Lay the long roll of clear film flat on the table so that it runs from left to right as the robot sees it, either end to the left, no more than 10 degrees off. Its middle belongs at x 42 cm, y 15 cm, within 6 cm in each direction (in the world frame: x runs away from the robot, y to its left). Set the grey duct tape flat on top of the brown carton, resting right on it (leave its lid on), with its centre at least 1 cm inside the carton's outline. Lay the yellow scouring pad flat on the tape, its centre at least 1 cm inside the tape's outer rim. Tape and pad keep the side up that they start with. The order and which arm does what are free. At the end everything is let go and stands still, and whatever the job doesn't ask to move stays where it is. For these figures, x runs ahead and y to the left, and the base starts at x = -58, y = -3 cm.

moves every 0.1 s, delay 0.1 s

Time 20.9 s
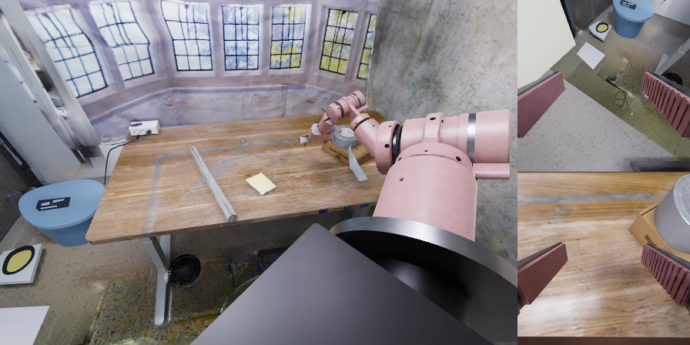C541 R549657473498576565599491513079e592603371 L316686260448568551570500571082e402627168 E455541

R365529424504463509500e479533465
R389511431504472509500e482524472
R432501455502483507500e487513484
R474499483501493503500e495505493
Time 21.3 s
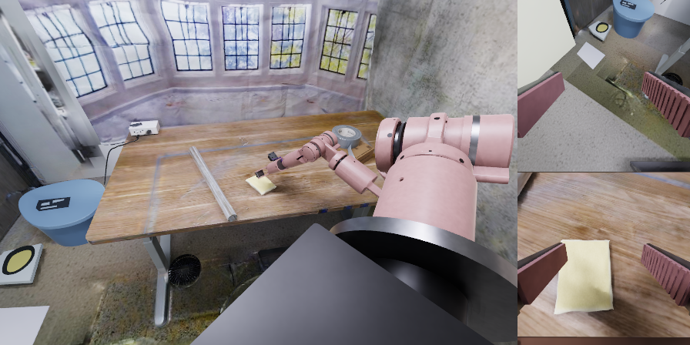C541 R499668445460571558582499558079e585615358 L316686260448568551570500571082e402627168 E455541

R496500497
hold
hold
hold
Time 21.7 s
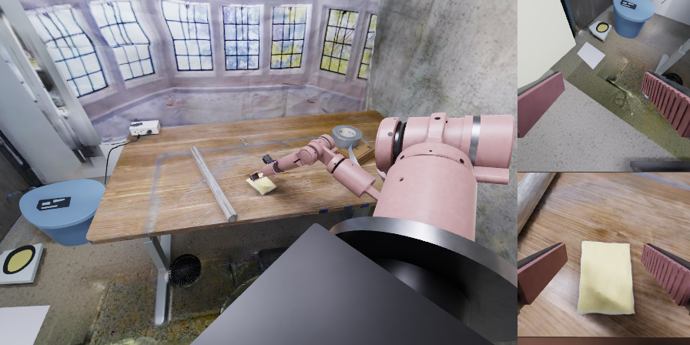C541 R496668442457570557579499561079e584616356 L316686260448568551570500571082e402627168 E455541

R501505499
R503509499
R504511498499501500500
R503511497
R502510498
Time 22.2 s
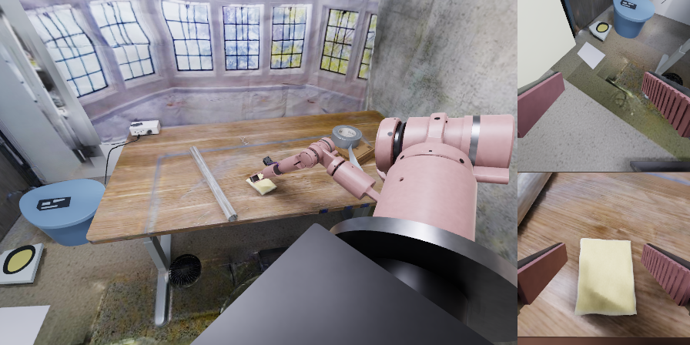C541 R496670442457570557580500560079e584617355 L316686260448568551570500571082e402627168 E455541

R503510498
R502510499
R501509499
R500508499
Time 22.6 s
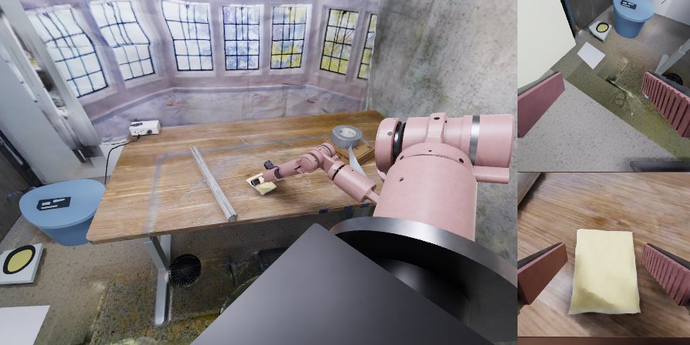C541 R497675442457570557580500560079e584618353 L316686260448568551570500571082e402627168 E455541

R500508500
R500508500
R500508500
R500505500500500500488
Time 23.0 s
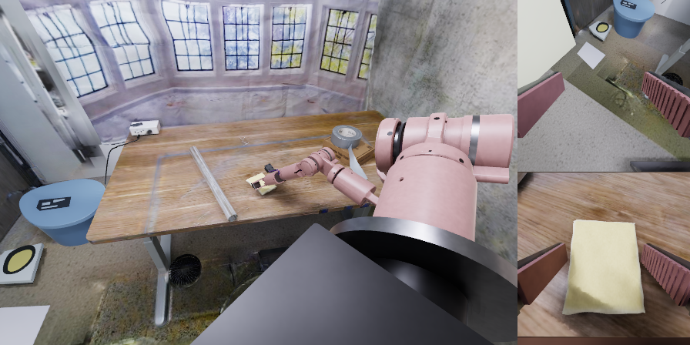C541 R497678441457570557580500560079e584618353 L316686260448568551570500571082e402627168 E455541

R500502499500500500488
R500500499500500500491
hold
hold
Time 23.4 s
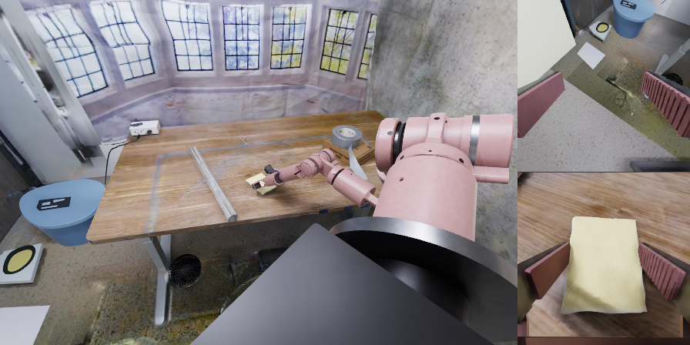C541 R497679441457570557580500560072e584618353 L316686260448568551570500571082e402627168 E455541

hold
R502487502500500500506
R505473504
R516469511501503500500
R527471516500505500500
R524479514500504500500
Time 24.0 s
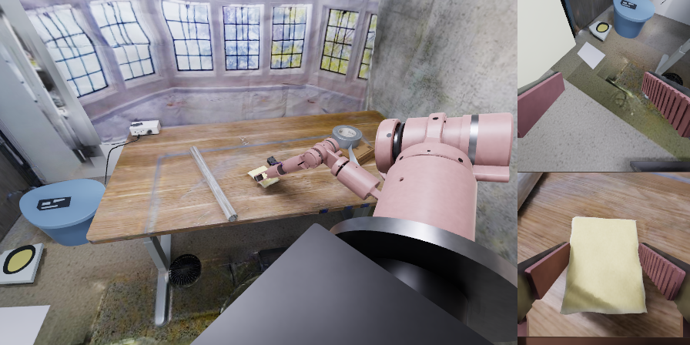C541 R502669444459570558581500558072e587616355 L316686260448568551570500571082e402627168 E455541

R517486511501503500500
R509494504
R503498501
hold
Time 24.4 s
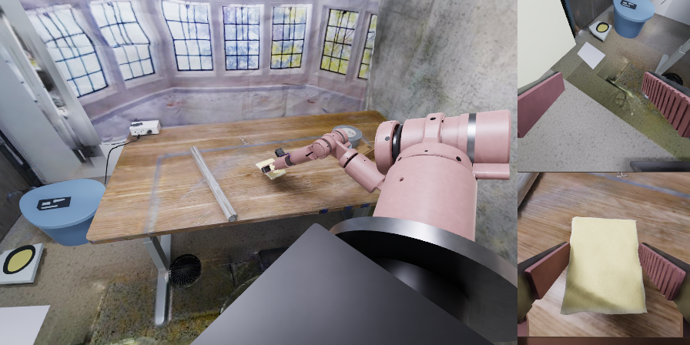C541 R508664448461569560584500555072e590614357 L316686260448568551570500571082e402627168 E455541

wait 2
R506499509500502499500e498499503
R522493534502509498500e494498510
R545484563505517497500e489496517
R567475581507524496500e485493524
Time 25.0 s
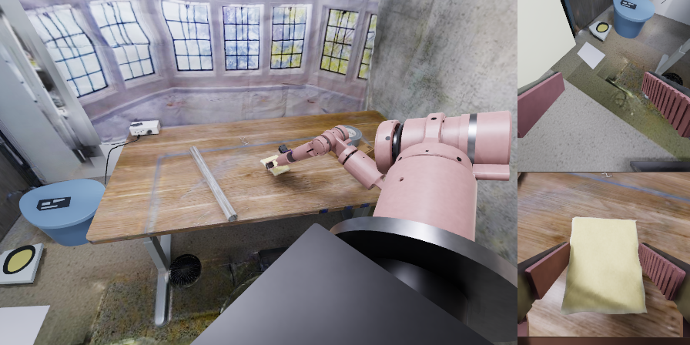C541 R515662458469569565588497546072e588613360 L316686260448568551570500571082e402627168 E455541

R585467587507530497500e481490529
R599463581505533499500e479486532
R605464565504535501500e478483532
R603470546502535503500e479480531
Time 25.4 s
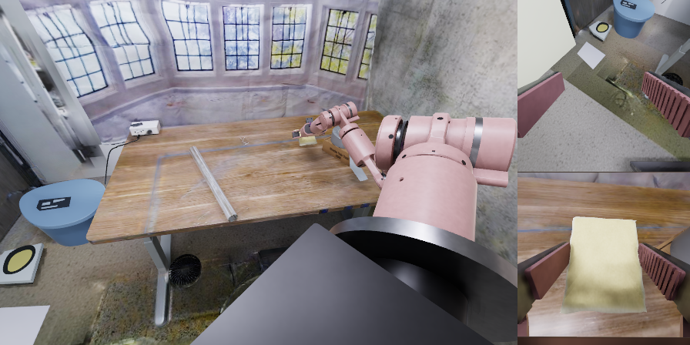C541 R554649492505564577600491502072e581608372 L316686260448568551570500571082e402627168 E455541

R593479526499532505500e480478530
R578488510497529506500e482478526
R559496500497524507500e486480521
R539499496497517506500e490484515
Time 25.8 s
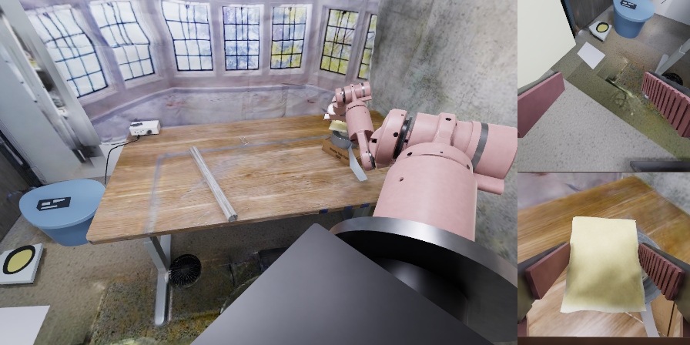C541 R592642502534567566590497457072e573600383 L316686260448568551570500571082e402627168 E455541

R521501496498509503500e494491508
R506500499500503501500e498497503
hold
hold
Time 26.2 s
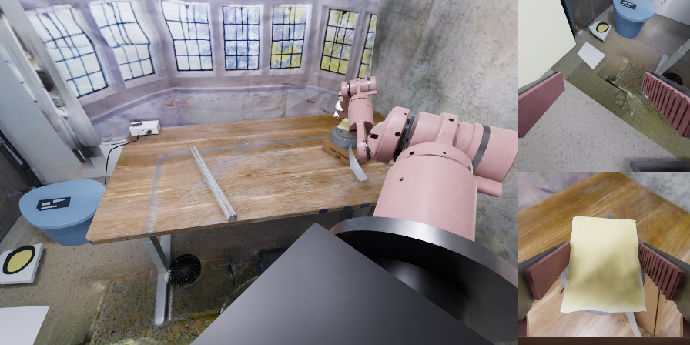C541 R600642501539570560584500446072e570596386 L316686260448568551570500571082e402627168 E455541

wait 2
R500505500
R500510499
R500512499
R500511499e513497500
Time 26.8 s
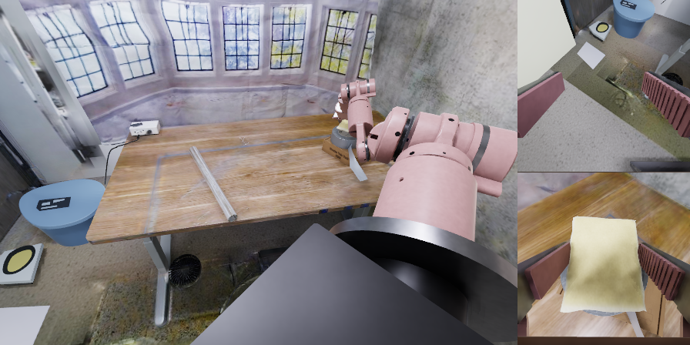C541 R600644501539569561584500446072e571596386 L316686260448568551570500571082e402627168 E455541

R500510499e515495500
R503509499
R501509500
R500508500
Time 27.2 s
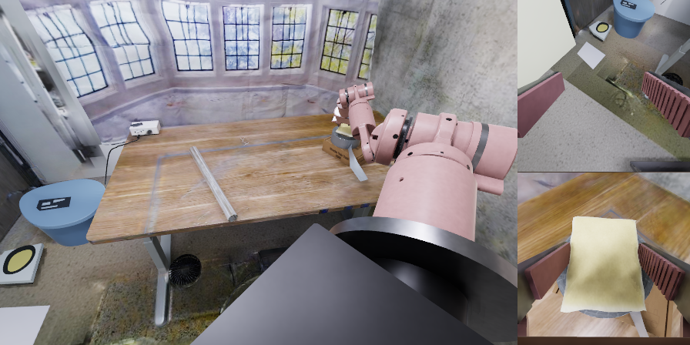C541 R600648501539569561584500446072e574596385 L316686260448568551570500571082e402627168 E455541

R500504499499500500514
R500501499499500500510e505496501
R500501500500500500507e505497501
hold
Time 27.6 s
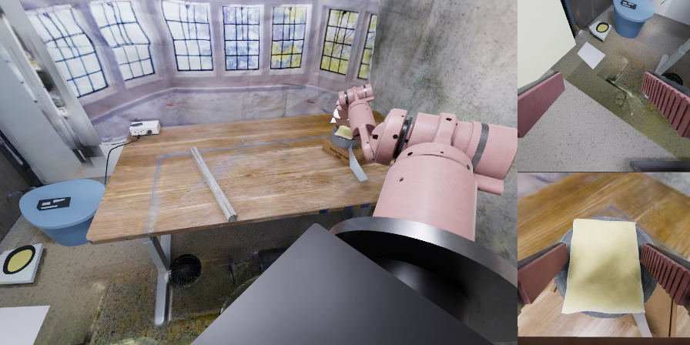C541 R599650501538570560584500446079e574596385 L316686260448568551570500571082e402627168 E455541

hold
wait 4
R500496500
R500493500
R500488500
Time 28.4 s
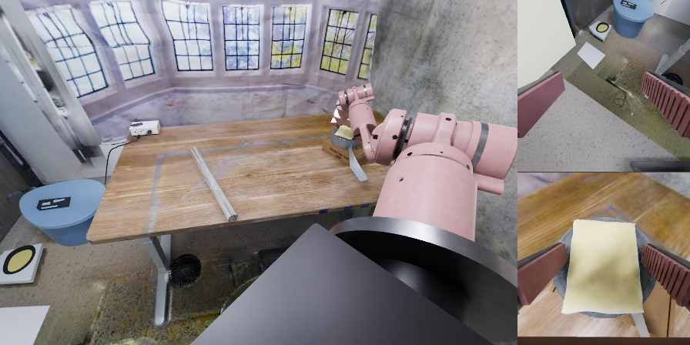C541 R600650500539570560584500446080e575596385 L316686260448568551570500571082e402627168 E455541

R500484500
R490477497500499501500
R479471493499498501500e509494502
R470470490499497500500e507494502
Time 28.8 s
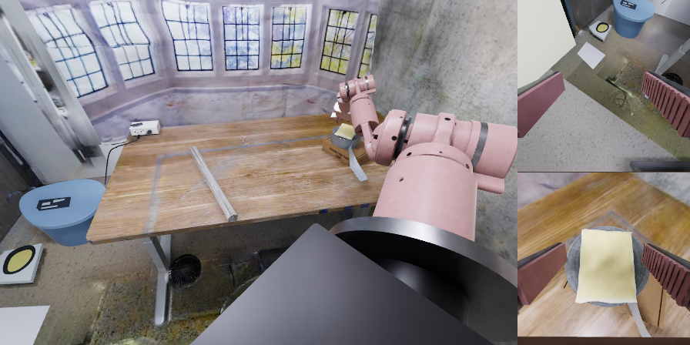C541 R597641499537571560584501446080e576594386 L316686260448568551570500571082e402627168 E455541

R465471489499496500500
R464474489499496501500
R466475489500496501500
R475481492
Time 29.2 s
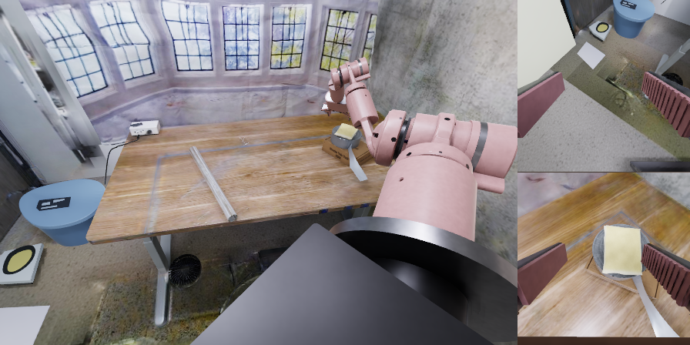C541 R583630494534572560587500451080e577593387 L316686260448568551570500571082e402627168 E455541

R483487495500498500500
R491494498
R498498500
hold
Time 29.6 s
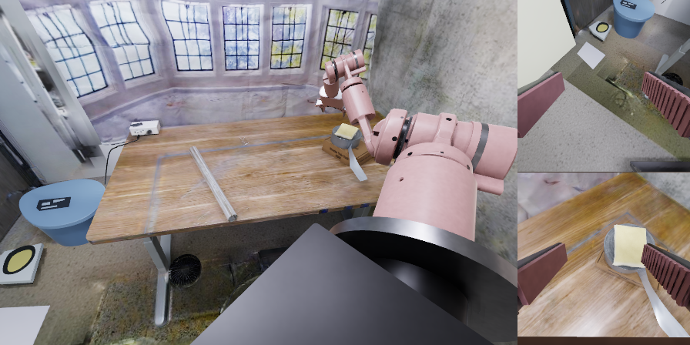C541 R577625492532572561588500453080e575592388 L316686260448568551570500571082e402627168 E455541

hold
R490510499498498501500e496503499
R462537494494491502500e485513494
R421566486491481504500e470526487
R378582473489473507500e455533480
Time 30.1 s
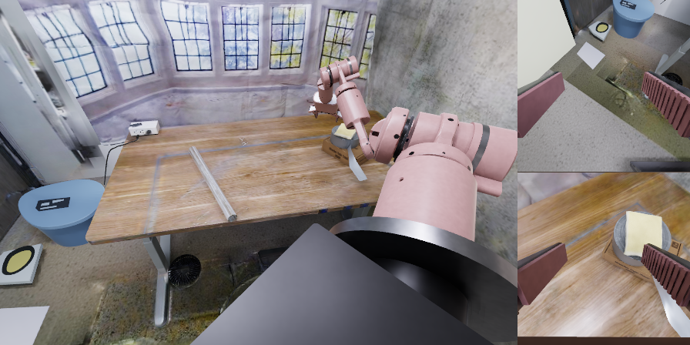C541 R565636490525576560593499462080e571595386 L316686260448568551570500571082e402627168 E455541

R338580457490467510500e441531475
R396543470494479507500e463517484
R385529458496478507500e459511482
R330524434498466511500e441512473
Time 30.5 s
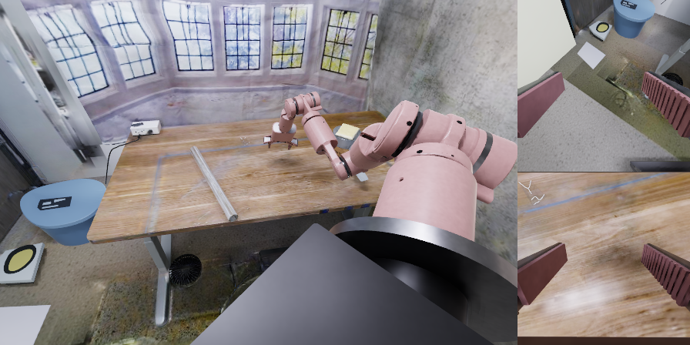C541 R513662476494584554600507500080e552605378 L316686260448568551571500571082e402627168 E455541

R386512451498478508500e461506481
R402497452500481507500e466501483
R384490439502476508500e461500479
R411488449502483508500e470499483
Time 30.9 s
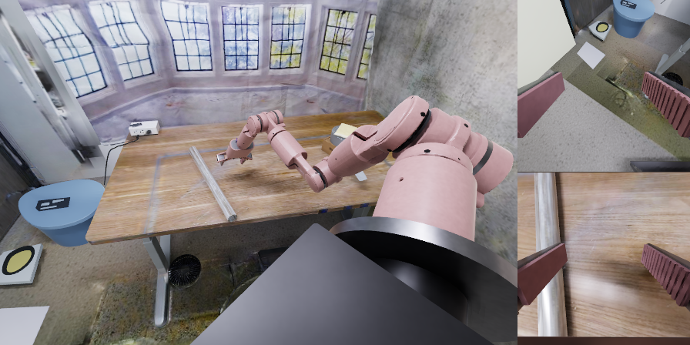C541 R459665452465582546591518537080e535608370 L316686260448568551570500571082e402627167 E455541

R467494480501494503500e490500493
R495500496
hold
hold
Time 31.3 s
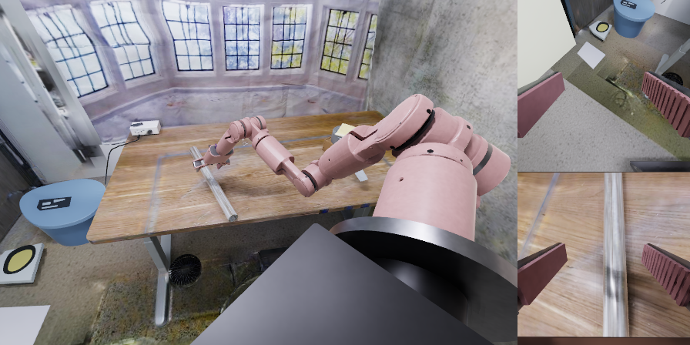C541 R443663443456579543586522546080e528607366 L316686260448568551570500571082e402627167 E455541

hold
R501505500500500500491
R502510501500500500491
R502512501500500500486
R502513500500500500491
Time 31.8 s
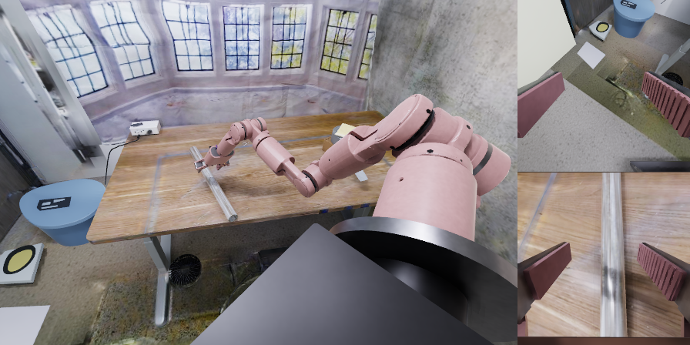C541 R444664444456579543586522546073e529607366 L316686260448568551570500571082e402627167 E455541

R501513500500500500495
R501513500
R500513500
R500513500
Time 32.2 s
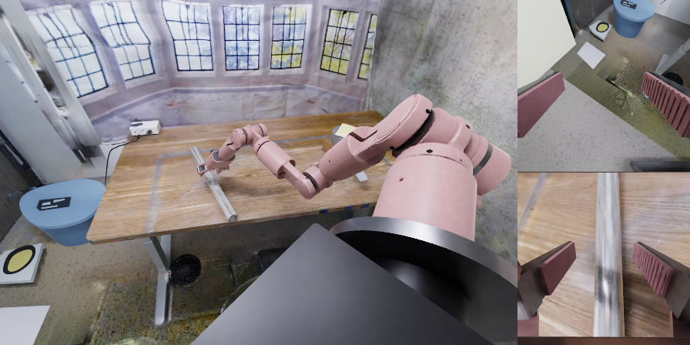C541 R444670445456579543586522546065e529608365 L316686260448568551570500571082e402627167 E455541

R500513499
R500513499
R500507500499500500460
R501502500500500500460
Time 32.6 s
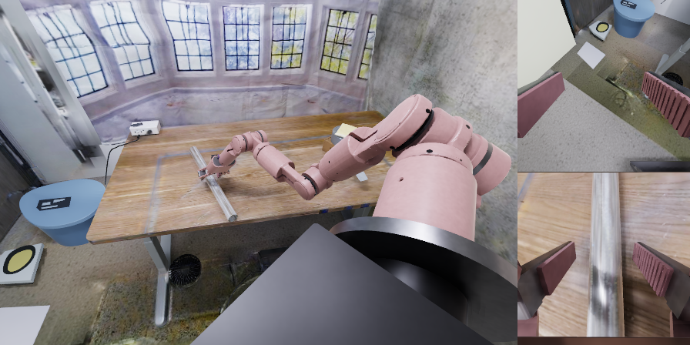C541 R444675444457579543586522546059e529608364 L316686260448568551570500571082e402627167 E455541

R500500500500500500468
R500500500500500500486
R500500500500500500486
R501501500500500500486
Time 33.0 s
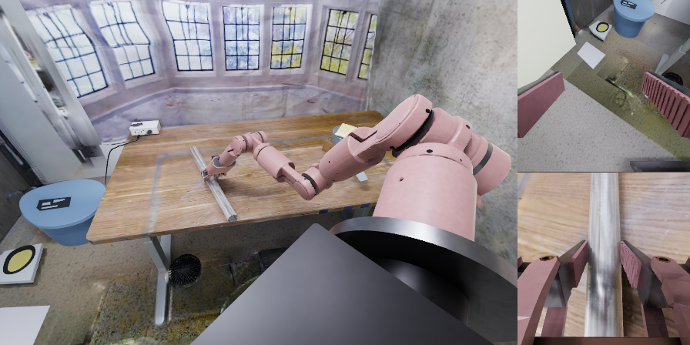C541 R444676444457579543586522546037e529609365 L316686260448568551570500571082e402627167 E455541

R503487499500499500490
R505475498500498500490
R507476499502491500490
R509484497504484499490
R514489497504482498490
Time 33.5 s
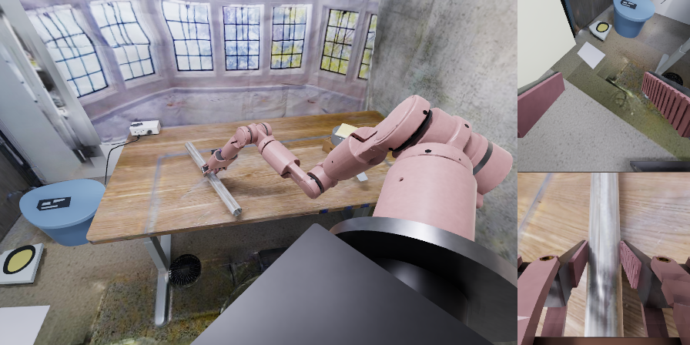C541 R446668442452579539581521555037e534609367 L316686260448568551570500571082e402627167 E455541

R516489496503482498490
R516489496503483499490
R515489496504483499490
R516489497504482498490
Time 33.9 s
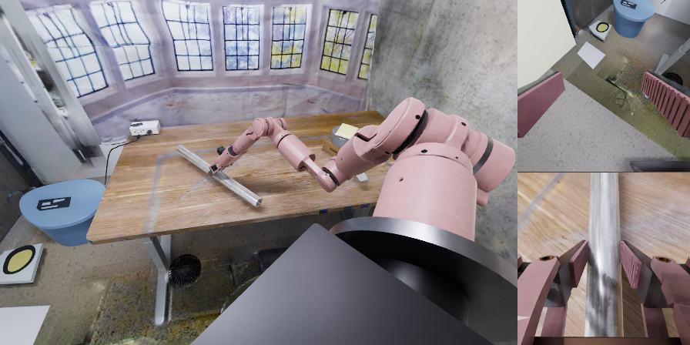C541 R452663440445578529563516576037e544608372 L316686260448568551570500571082e402627167 E455541

R516489496503482498490
R516489496503483498490
R516489496503483498490
R515489496503483499490
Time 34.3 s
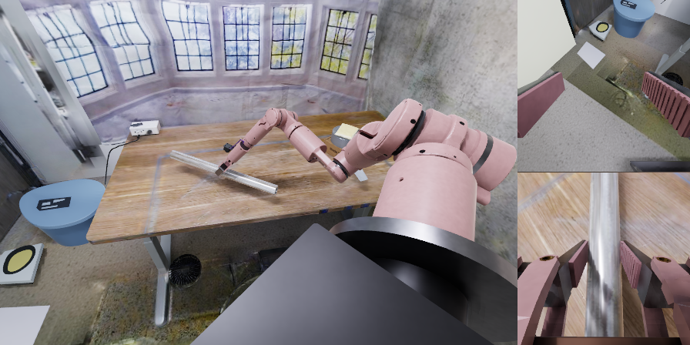C541 R459659437441579517540510591037e552605378 L316686260448568551570500571082e402627167 E455541

R515489496503483499490
R515490496503483499490
R514489496503484499490
R510492497503488499490
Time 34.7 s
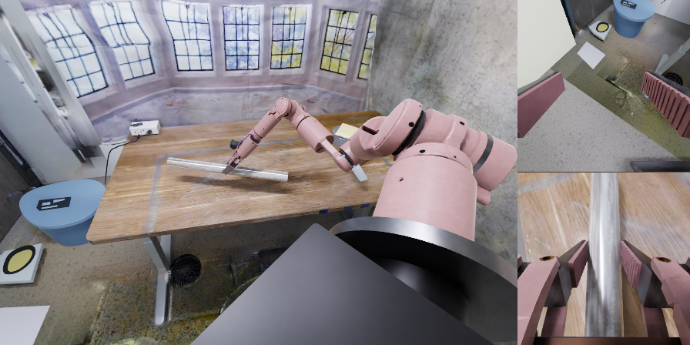C541 R465655434440580504514506599037e556600383 L316686260448568551570500571082e402627167 E455541

R507494499502492499490
R504497500501496499490
hold
hold
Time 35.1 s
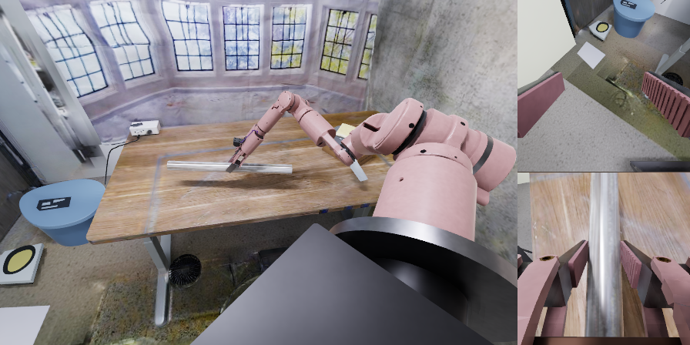C541 R468653434441581500504503600037e556597385 L316686260448568551570500571082e402627167 E455541

hold
hold
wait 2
R506505497500498500490e505502499
R522516491501494500490e517507495
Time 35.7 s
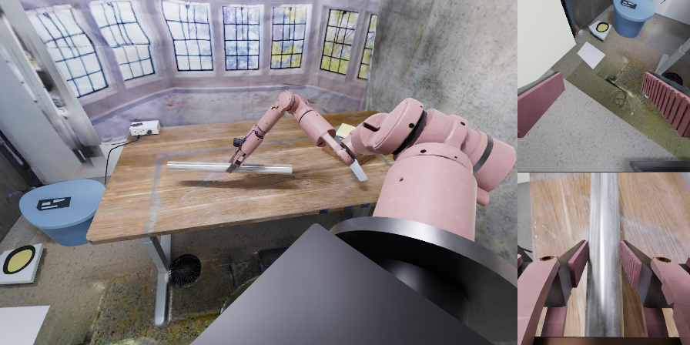C541 R468653434441580500503503600037e558598385 L316686260448568551570500571082e402627167 E455541

R540527484501490499490e530511491
R549531480502488498490e537510489
R545526482502489498490e535507489
R531517487501493499490e523504493
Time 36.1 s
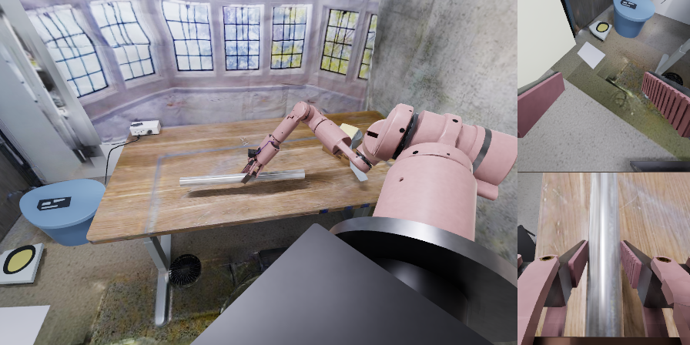C541 R484663427442581493488500599037e568601382 L316686260448568551570500571082e402627167 E455541

R514508495e511502496
R503502499
hold
hold
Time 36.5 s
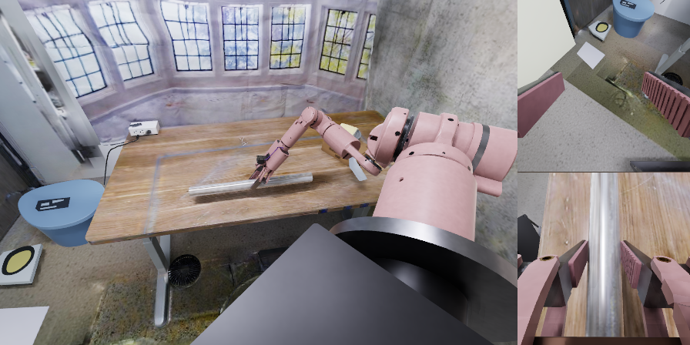C541 R490666425443582491484500599037e573602380 L316686260448568551570500571082e402627167 E455541

hold
R500506500
R500511500
R500513500
R500513500
R499513500
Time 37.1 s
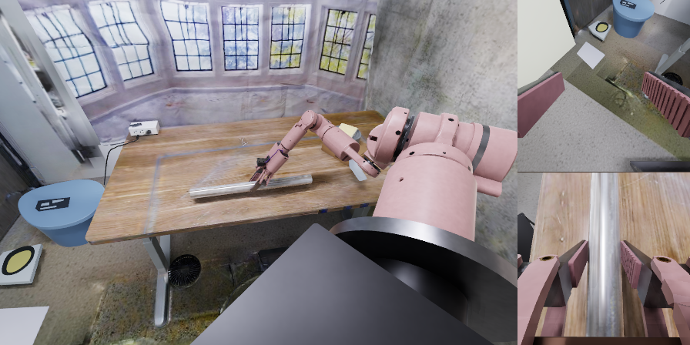C541 R490670425443582491484499599037e572603379 L316686260448568551570500571082e402627167 E455541

R499512499
R499507499
R500506500
R500507501
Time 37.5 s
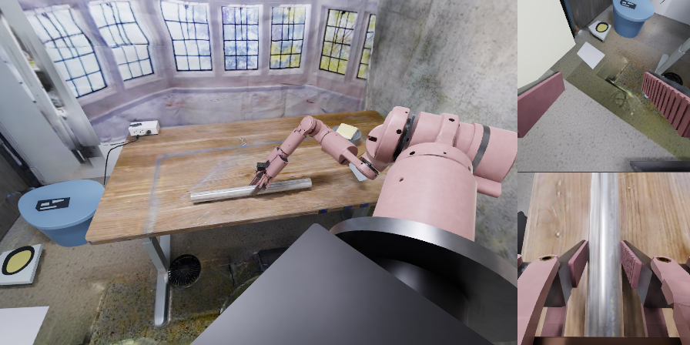C541 R490675425443582491484500599037e571604378 L316686260448568551570500571082e402627167 E455541

R500505500500501500528
R500501499500501500528
R500500499500500500522
R500501500500500500506
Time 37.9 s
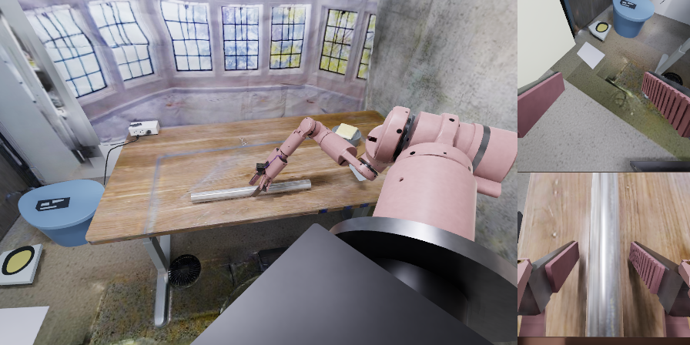C541 R489675425443582492484499599060e570604378 L316686260448568551570500571082e402627167 E455541

hold
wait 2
R500489500
R500479500
R501480501
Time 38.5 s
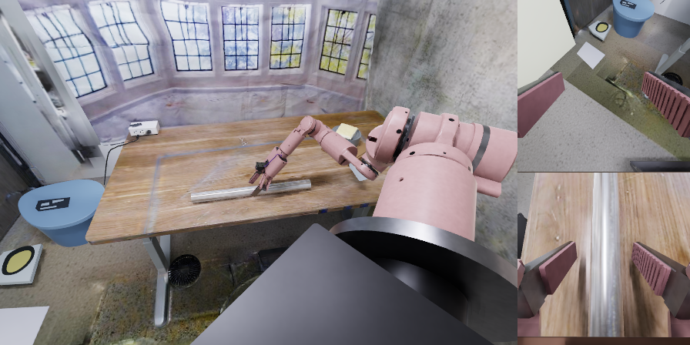C541 R489673425442581491484499599063e571604378 L316686260448568551570500571082e402627167 E455541

R501484501
R500492501
hold
hold
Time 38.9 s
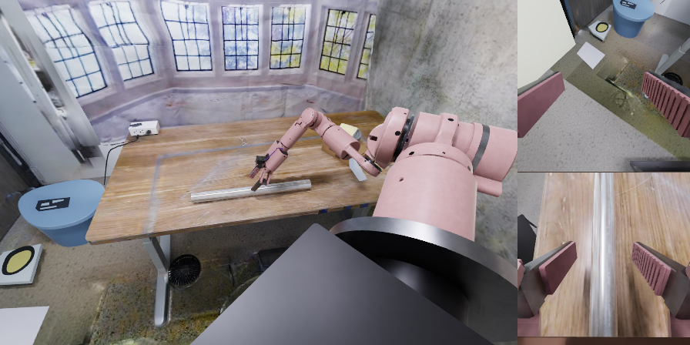C541 R489667425443581492484499599063e573602380 L316686260448568551570500571082e402627167 E455541

hold
R500488500
R500476500
R500468501
R501465500
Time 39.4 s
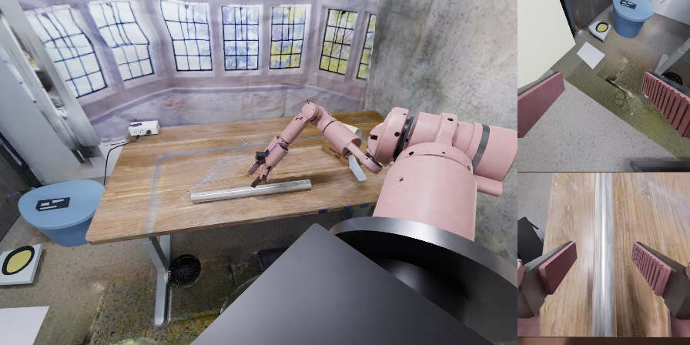C541 R489660425442581491484499599063e574600381 L316686260448568551570500571082e402627167 E455541

R501472501
R500481501
R500490500
R500497501
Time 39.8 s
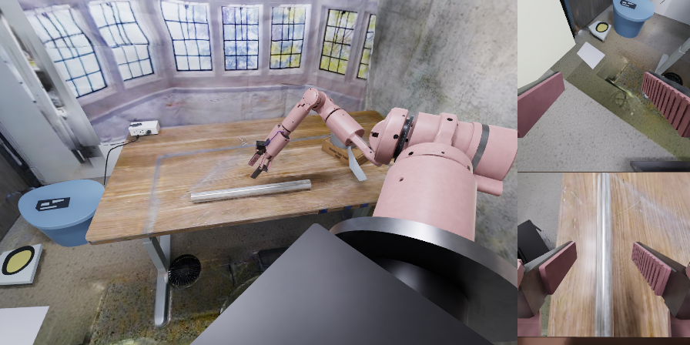C541 R489650425442581492484499599063e576597384 L316686260448568551570500571082e402627167 E455541

hold
hold
hold
hold
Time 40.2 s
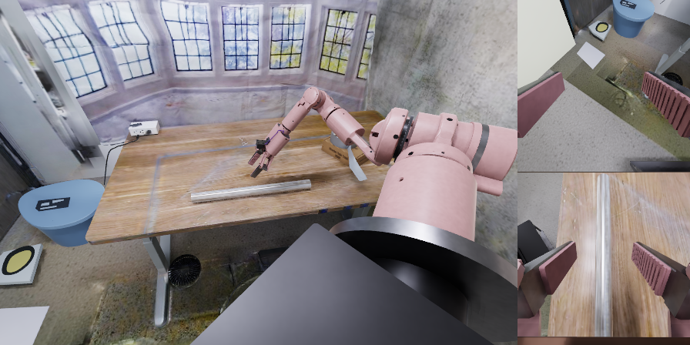C541 R489650425442581492484499599063e576596384 L316686260448568551570500571082e402627167 E455541

hold
hold
hold
hold
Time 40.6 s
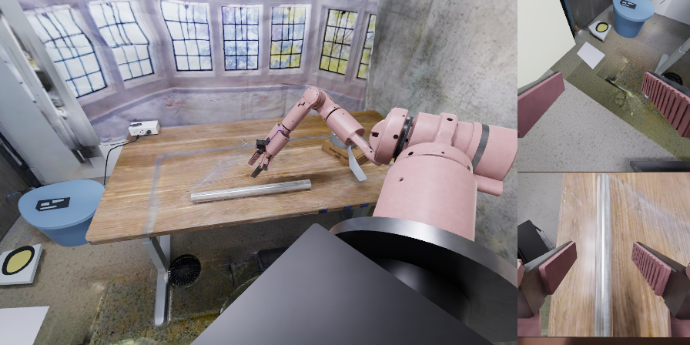C541 R489650425442581492484499599063e576596384 L316686260448568551570500571082e402627167 E455541

hold
hold
hold
hold
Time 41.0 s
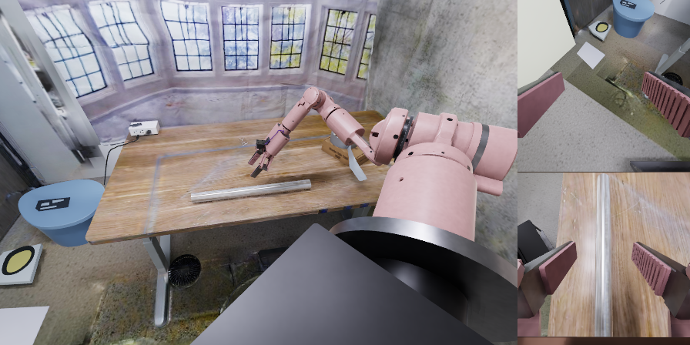C541 R489650425442581492484499599063e576596384 L316686260448568551570500571082e402627167 E455541

done
